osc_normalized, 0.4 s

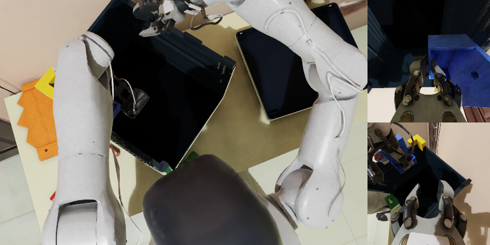R 550 -109 442, 23 83 -50, 96 -28 -3, 44. L 480 59 339, 7 7 -99, -43 90 3, 4. Camera 169 -7 1166, 16 -10 -98, -51 -86 0

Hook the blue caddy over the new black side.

[0.000, 0.000, 0.000, 0.000, 0.000, 0.000, 0.26, -0.001, 0.005, -0.062, 0.006, 0.000, 0.000, 1.00]
